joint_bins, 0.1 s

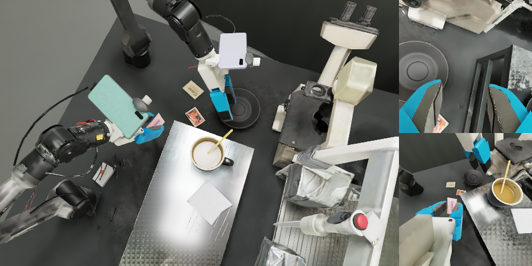R joints 65 52 -50 -8 47 143, 170 -10 178, 36 52 -77, 83 -56 1, 30. L joints -24 82 -81 5 57 94, 377 92 173, 51 -25 -82, 13 -92 36, 59. Camera 372 -244 1014, -7 27 -96, 96 26 0

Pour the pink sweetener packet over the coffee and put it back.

127 148 126 131 129 126 48 128 128 128 128 128 128 103
